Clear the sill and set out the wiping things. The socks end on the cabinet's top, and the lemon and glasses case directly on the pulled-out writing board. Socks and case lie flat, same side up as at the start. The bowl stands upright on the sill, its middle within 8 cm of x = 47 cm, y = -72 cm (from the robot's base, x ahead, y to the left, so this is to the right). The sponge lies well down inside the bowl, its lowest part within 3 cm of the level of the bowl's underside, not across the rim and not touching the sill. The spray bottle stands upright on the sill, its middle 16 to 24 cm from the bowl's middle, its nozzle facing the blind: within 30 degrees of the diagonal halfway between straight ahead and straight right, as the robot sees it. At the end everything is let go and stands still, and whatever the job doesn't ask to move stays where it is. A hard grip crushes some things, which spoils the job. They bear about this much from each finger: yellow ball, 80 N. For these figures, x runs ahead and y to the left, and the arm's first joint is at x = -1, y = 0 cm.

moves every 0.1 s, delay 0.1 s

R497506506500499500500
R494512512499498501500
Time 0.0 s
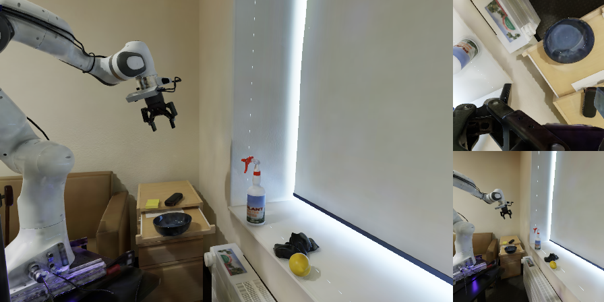C508 R434519508524595518406518530087e350459397

R490521522499497502500
R486528532499496502500
R484533539499495502500
R487526532500497502500
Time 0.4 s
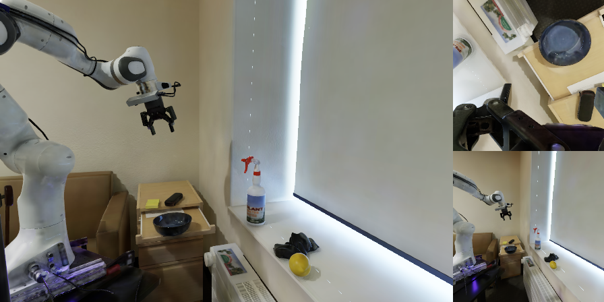C508 R432525512523596517405518526087e352458399

R486526532500498503500
R486526533500498503500
R483528536500497504500
R485523532500498503500
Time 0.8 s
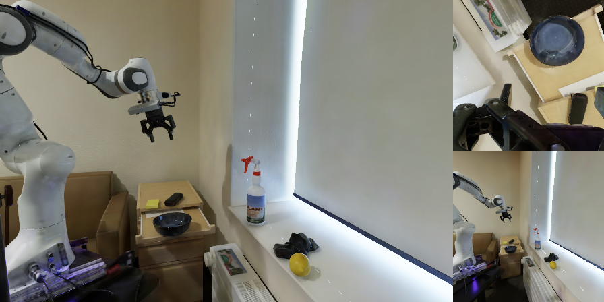C508 R429534521520597515404517521087e356456406

R485525534500498503500
R485525536500498503500
R484527539500497503500
R487522534500498503500
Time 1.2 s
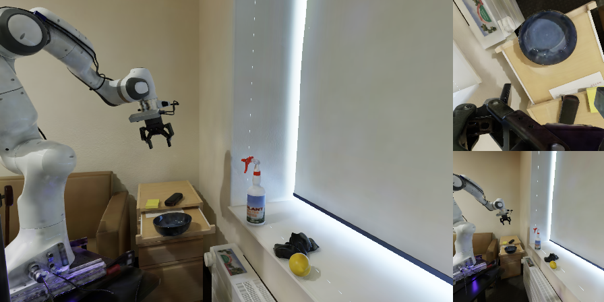C508 R424542528518597514403516517087e359454413

R487523536500498503500
R486524538500498503500
R484527541500497504500
R487522535500498503500
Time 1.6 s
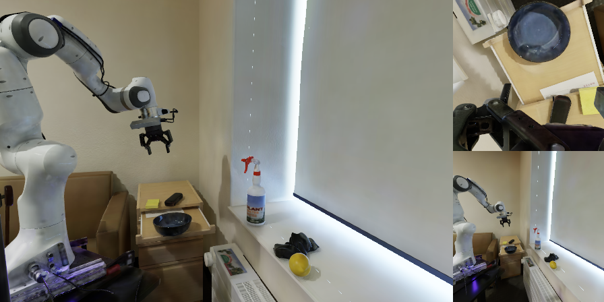C508 R420550536516598514402514513087e363453422

R487524537500498503500
R487525538499498503500
R484527541499498504500
R486523536500498503500
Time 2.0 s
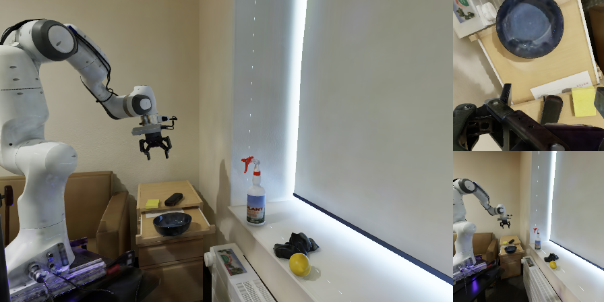C508 R417558544513598512401512508087e366454431

R486524538500498503500
R486526538500498503500
R484528541499498503500
R486523535500498503500
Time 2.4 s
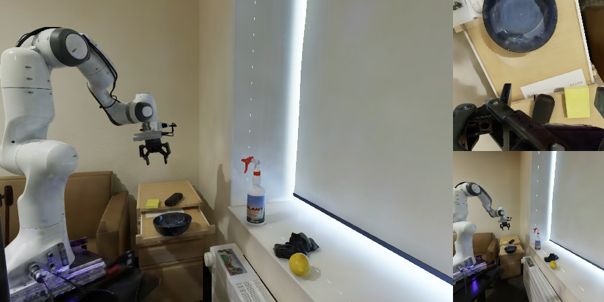C508 R413566552511599511401511504087e369455441

R486525537500498503500
R485526538500498503500
R484528541499497503500
R486523536499498503500
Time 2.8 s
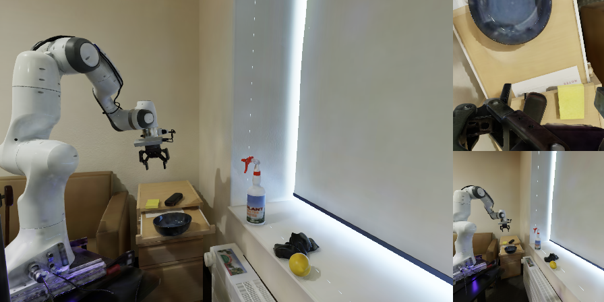C508 R409574560509599509400509500087e371458451

R485525538499498503500
R485527539500498503500
R483529541499497503500
R486524536500498503500
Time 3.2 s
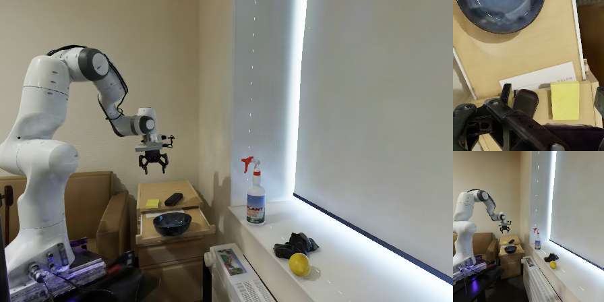C508 R405582569507599507400508496087e374463461

R486526537500498503500
R486527538499497503500
R484529541499497503500
R485524536499497503500
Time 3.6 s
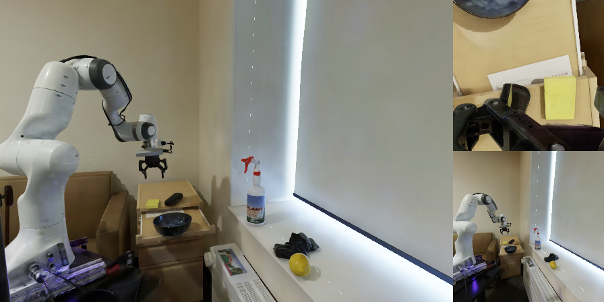C508 R401590577506600506400506492087e375469470

R485526536499496503500
R485527536498496503500
R484529538497495503500
R486524533497496502500
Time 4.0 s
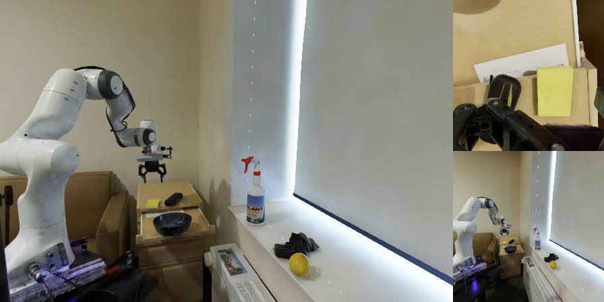C508 R397599586504600505401504489087e376476479

R487524533498496502500
R488522531498496502500
R489520529498496502500
R490517526498496502500
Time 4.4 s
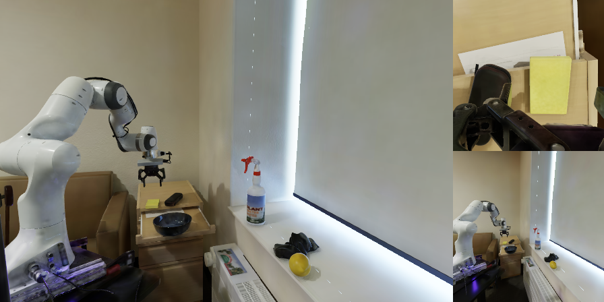C508 R394606593502600503401503486087e377485487

R491514523498496502500
R493510519498497501500
R494508516499497501500
R495506514
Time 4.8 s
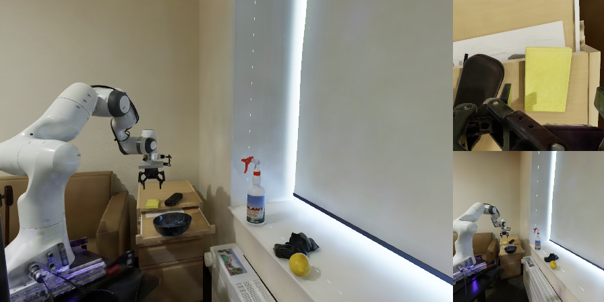C508 R391611598501600501401501483087e377491491

R495505513
R495505512499498501500
R495505512498498501500
R495505511498498501500
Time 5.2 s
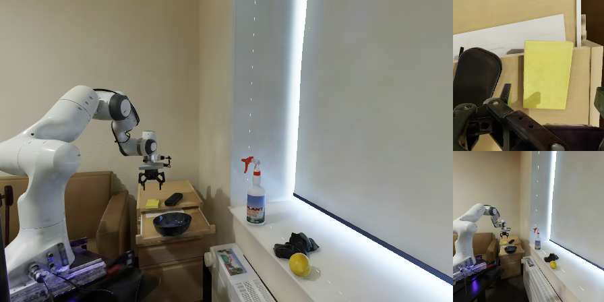C508 R391613601501600501402501483087e377494493

R496503510
R496501508
R497500506
R497498504
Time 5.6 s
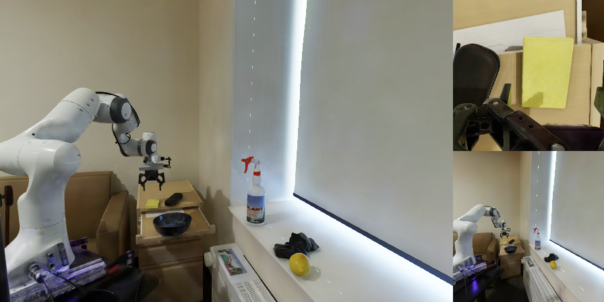C508 R390615603501600500402501482087e377497495

R498498503
R498498503
R498498503
R498500503
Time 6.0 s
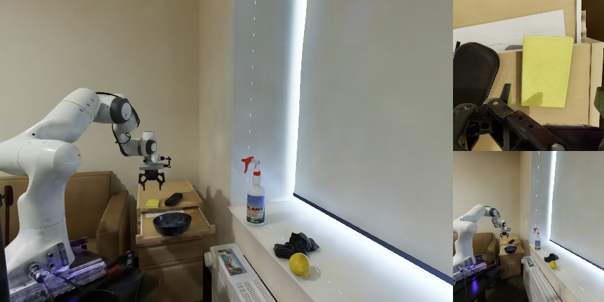C508 R390614603501600500402500481087e377497495

R499501502
hold
hold
hold
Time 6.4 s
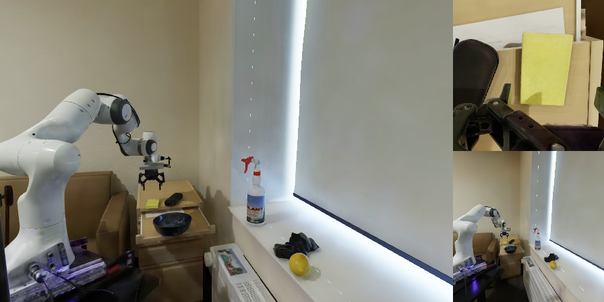C508 R389614604500600499402500481087e377498495

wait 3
R500505500
R500512502
R500527503
R501540505
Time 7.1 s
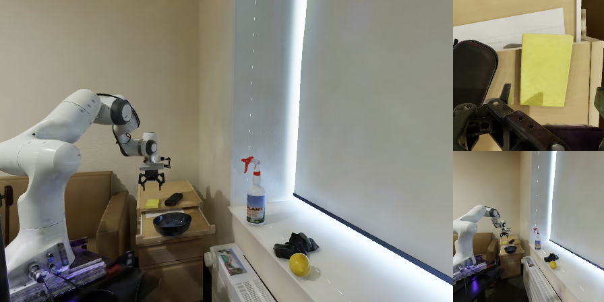C508 R389616603500600499402500481087e377499496

R501538507501501500500
R501540508
R502538509
R502532508
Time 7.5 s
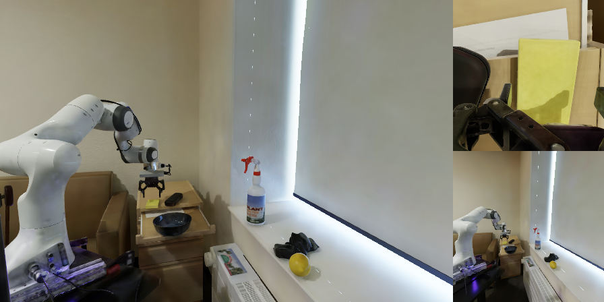C508 R389627603499600497402499481087e377505499

R502527507503501499500
R502520507503501499500
R503515506
R503509506
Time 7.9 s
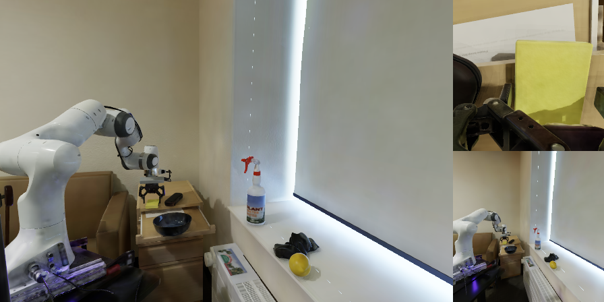C508 R389635603498600498402498481087e378511501

R503505506
R503502505502500498460
R503501505502500498460
R503501504502500498460
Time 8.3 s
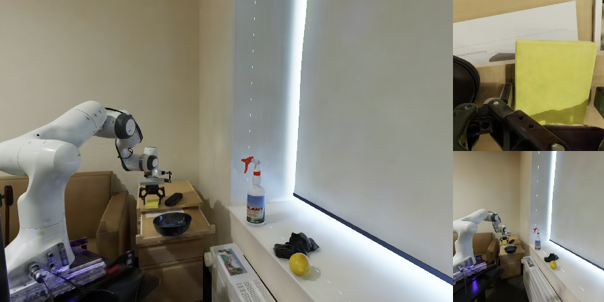C508 R389636604498600498402498482079e378512501

R502502504502500498460
R502502503501500498460
R502502501501500498460
R502502501501500499460
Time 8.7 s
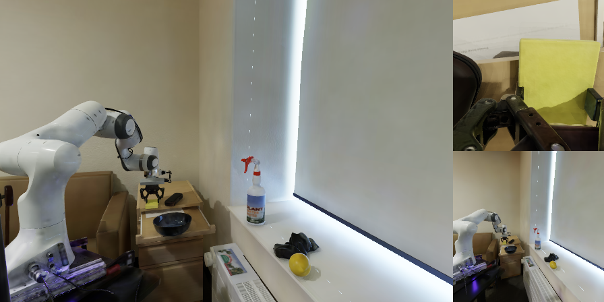C508 R389636605499600499402499481063e378512501

hold
hold
hold
R501501498
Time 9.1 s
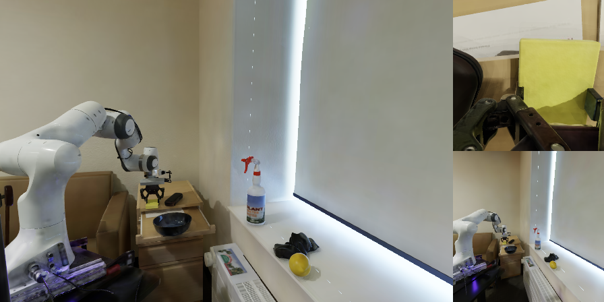C508 R389636605500600500402500481063e377512501

R500495498
R500488498
R500473498
R500457498
R500450497
R499449494
R498461488497501500490
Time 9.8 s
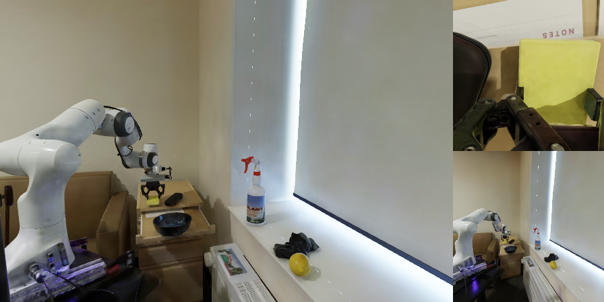C508 R390630608501600503402501481063e377510500

R497475486496501501490
R496486485496501501490
R496491486497501501490
R496491487497501501490
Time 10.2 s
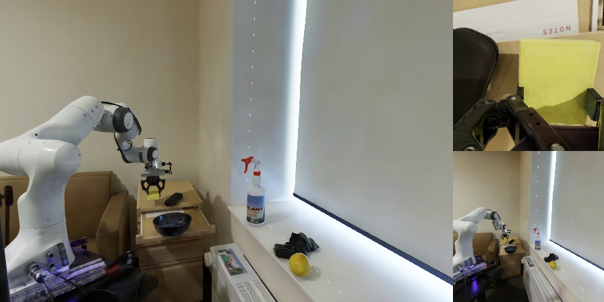C508 R390624608501600502402501481063e377506499

R497490488497501501490
R497489490
R498490492
R498493495
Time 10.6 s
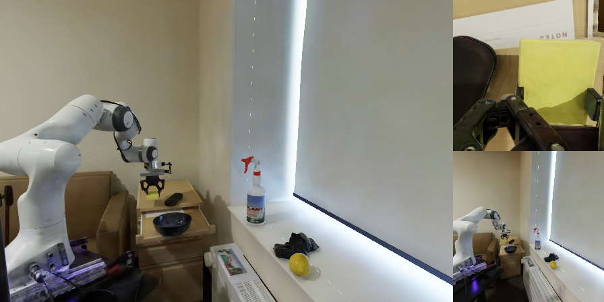C508 R390623606501600500402501482063e377505499

R498497497
R498501499
R499503501
R500503502
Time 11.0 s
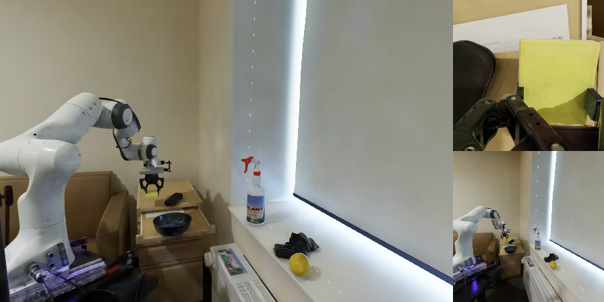C508 R389621604501600499402500482063e377502498

R501502503
R501502504
R500502504
R500502504
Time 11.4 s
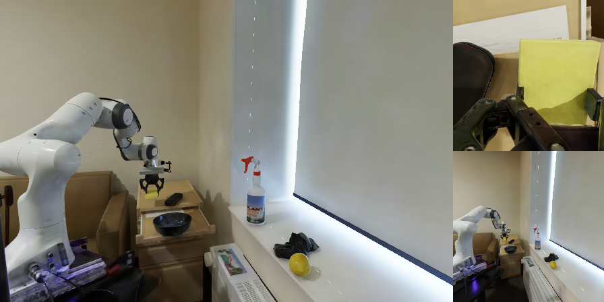C508 R390621604500600499402500482063e377502497

R500502504
R500502504
R501502504
R504501497
R508500491501498500490
R516498478501497500490
R521495466501496500490
R523491457500495500490
R524487450500494500490
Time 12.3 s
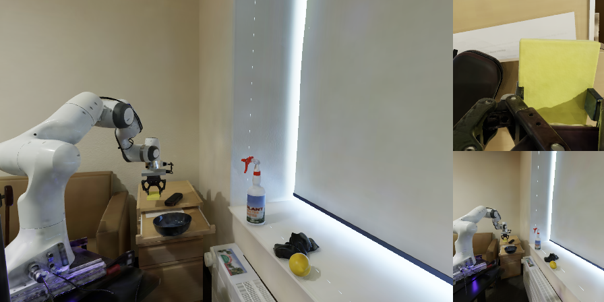C508 R394623601500600500402500481063e379500496

R523485447500494500490
R523485445500493500490
R515487456500495499490
R516490456501495499490
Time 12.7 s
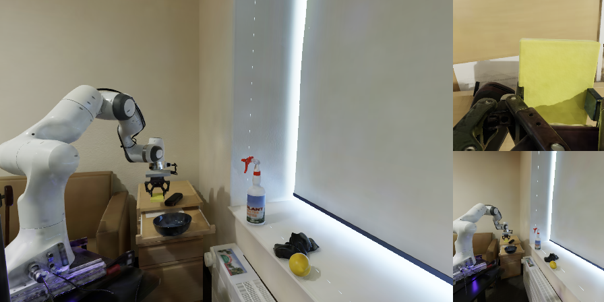C508 R402622590499600499402499478063e383493491

R517492456501495499490
R522494452501494499490
R518493460500495499490
R520491458500495499490
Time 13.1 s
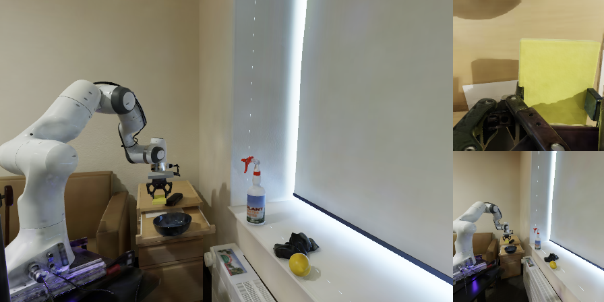C508 R408622580499600499403499475063e385487486

R520489457501495499490
R523489453501495499490
R517489461501495499490
R519488459501496499490
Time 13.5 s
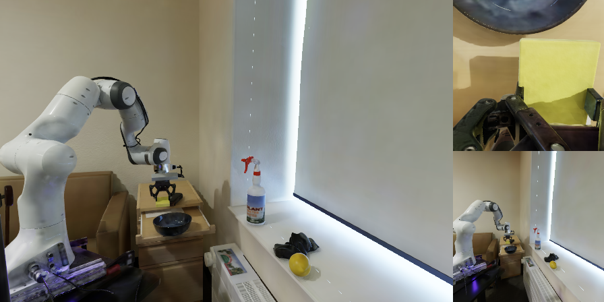C508 R415621571499600499404499473063e388483482

R519487458501495499490
R522486454501495499490
R517487462500496499490
R518488460501496499490
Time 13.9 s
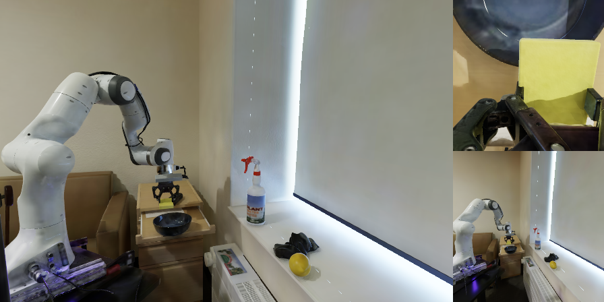C508 R421621562499600499405499470063e390480477

R519489459501496499490
R522490454501496499490
R522501453501496499490
R521511455501496499490
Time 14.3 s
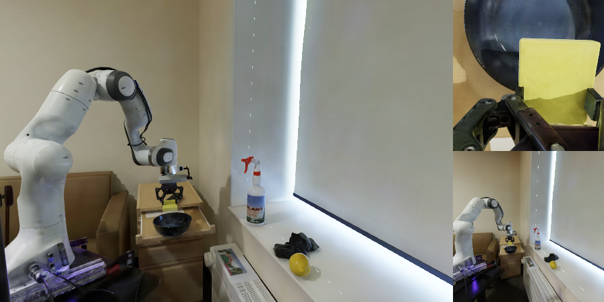C508 R428620552499600499405499468063e392477473

R518518459501496499490
R511528470501497499490
R506533481
R503536489
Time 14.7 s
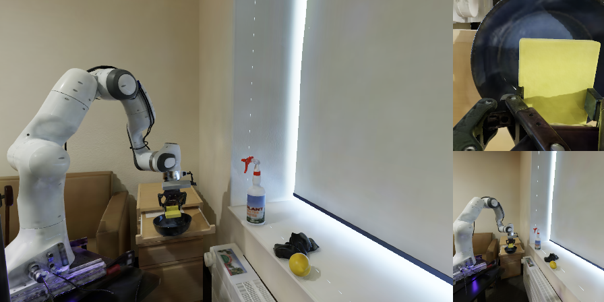C508 R433625543499600500406499467063e396477471

R503529493500497499490
R504526495500497499490
R507521497500497498490
R508517498500498498490
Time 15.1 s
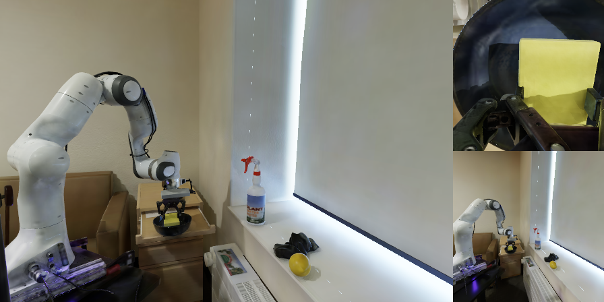C508 R432634541498600500406498467063e399481474

R509514498500498498490
R508513498500498498490
R508512498500498497490
R507512498500497497490
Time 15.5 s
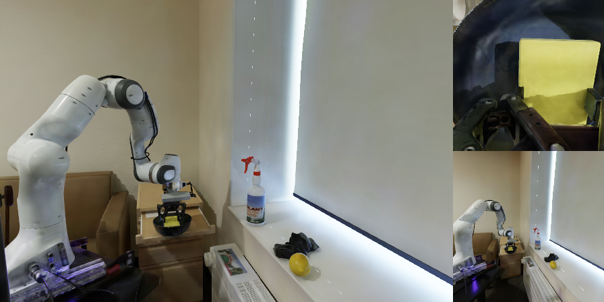C508 R432638541498600500406498467063e400484475

R507510497500498497490
R506510498500498497490
R506510498500498497490
R506508498500498497490
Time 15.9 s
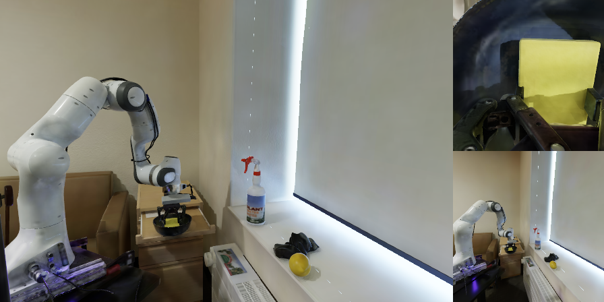C508 R432641541498600500406498467063e401485476

R506506498500498497490
R507504498500498497515
R506503498499498497515
R506502498499498498515
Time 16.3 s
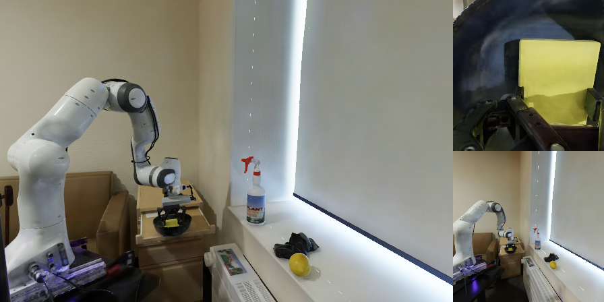C508 R432642541498600500406498467065e401486477

R506502497499498498511
R505502497
R503502498
R502501499
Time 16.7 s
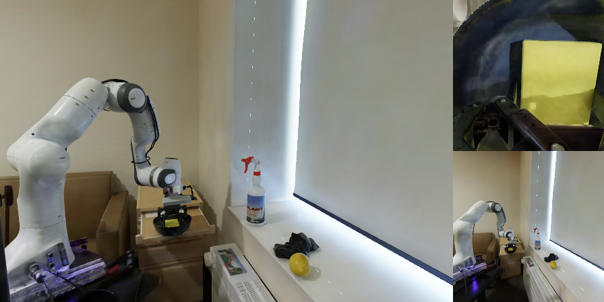C508 R434642541499600500406499466077e401487478

hold
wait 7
R500491500
R500483500
R500461499
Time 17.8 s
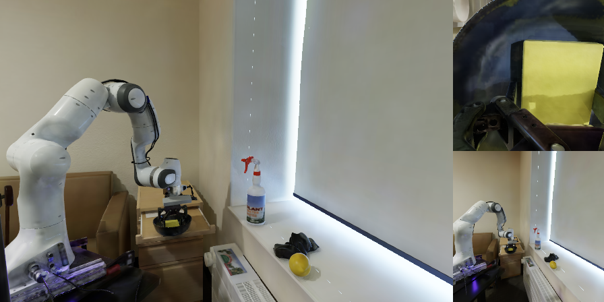C508 R434642541500600500406500465078e401486477

R500440497
R511429483
R521425468
R526440455
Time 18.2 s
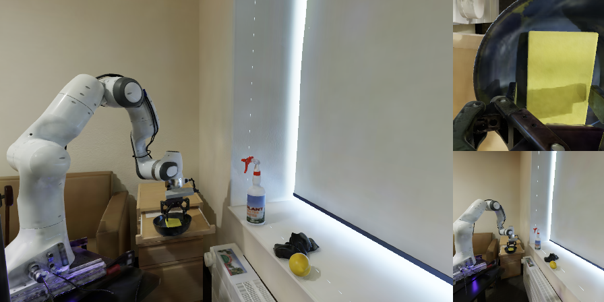C508 R438631543502600500407502464078e399481473

R526458450499501502500
R522473451
R510485465500501503500
R509489468500501503500
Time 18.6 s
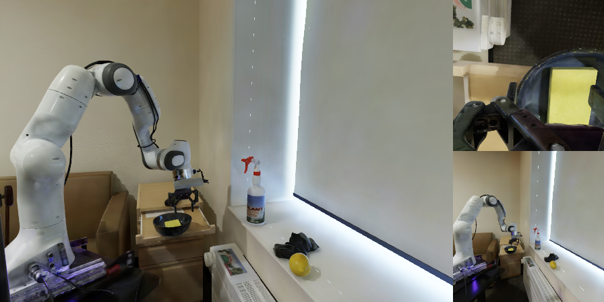C508 R451619531503600500407503464078e399473463

R512489469500501503500
R518488466500501503500
R514487471500501503500
R516487469
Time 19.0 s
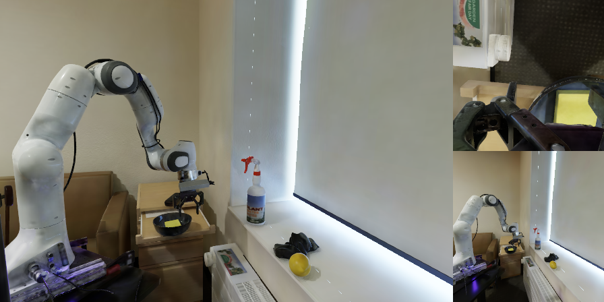C508 R458619523503600499407503463078e402473460

R517487468
R521487465
R515487471
R517486471500502502510
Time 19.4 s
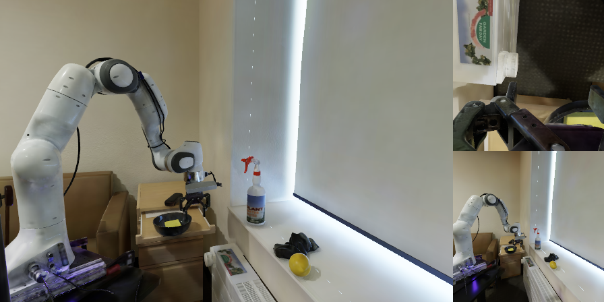C508 R467619514503600499407503463078e404473456

R519486471500501502510
R523485469500501502510
R517486475500501503500
R519486474500502503500
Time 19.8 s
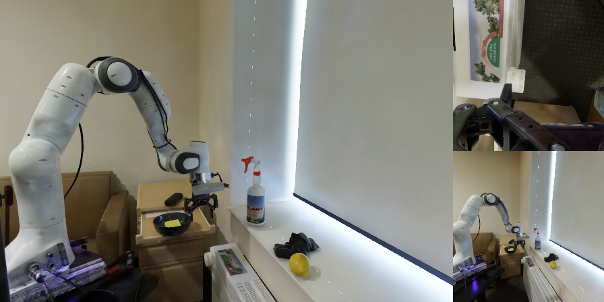C508 R475618506504600499407504462087e406473453

R520486473501502503500
R524486471501501503500
R518488476501501503500
R519488475500501503500
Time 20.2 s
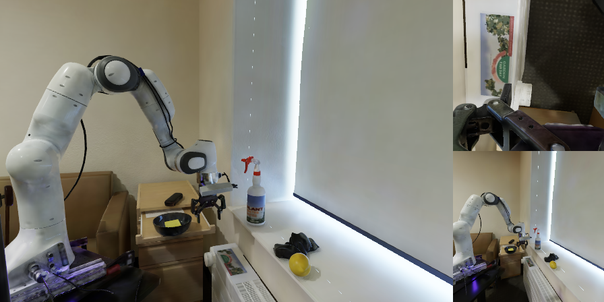C508 R484616498505600499407504462087e409473450

R521489475500501503500
R525489473501501503500
R519491479501501503500
R521492478501502503500
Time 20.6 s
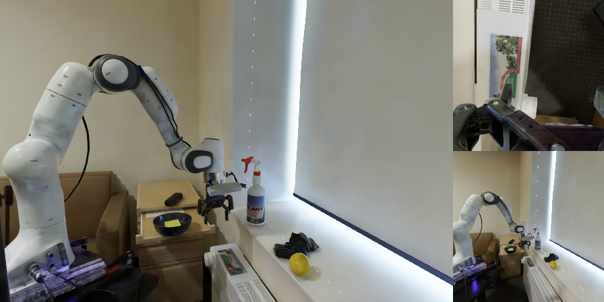C508 R492614489505600498408504462087e410473447

R523493478501502504500
R527492476501501504500
R522494481502501503500
R524495480502501503500
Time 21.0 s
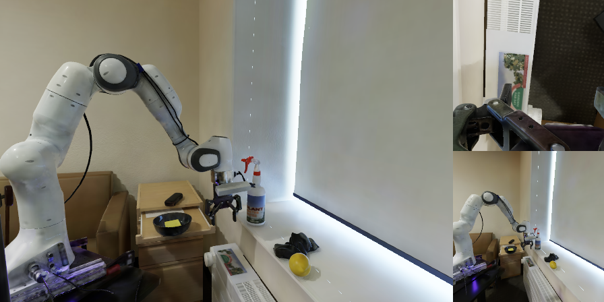C508 R500611481505600497408504462087e412473444

R525495479502501503500
R528494476502501504500
R523495482502501503500
R524495481502501503500
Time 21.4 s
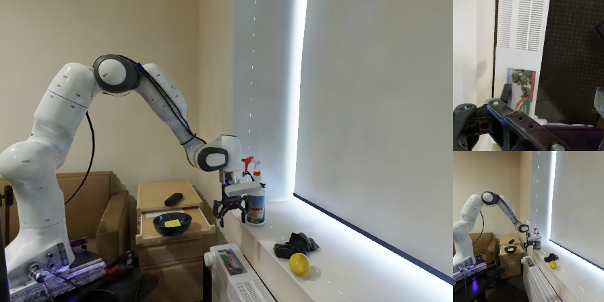C508 R509609473506600497408504461087e415475441

R525495480502501503500
R529495477502501503500
R523495483502502503500
R525496482502502503500
